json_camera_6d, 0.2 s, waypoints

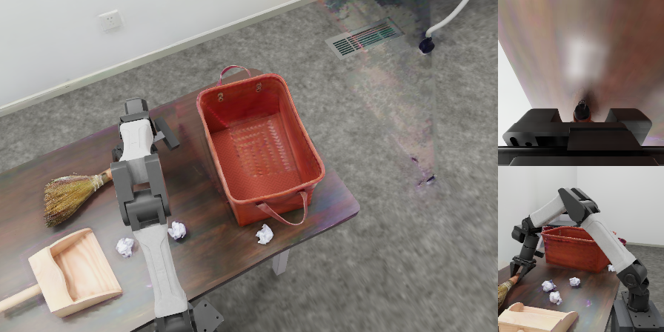R -356 10 1300, -35 36 87, 55 82 -12, 25. Camera 1149, 0 -50 -86
{"arm": {"position": [-0.356, 0.010, 1.300], "rotation": [0.757, -0.438, 0.485, 0.553, 0.825, -0.117], "gripper": 0.025}}

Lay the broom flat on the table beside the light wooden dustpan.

{"arm": {"position": [-0.355, 0.014, 1.301], "rotation": [0.758, -0.434, 0.486, 0.556, 0.821, -0.133], "gripper": 0.000}}
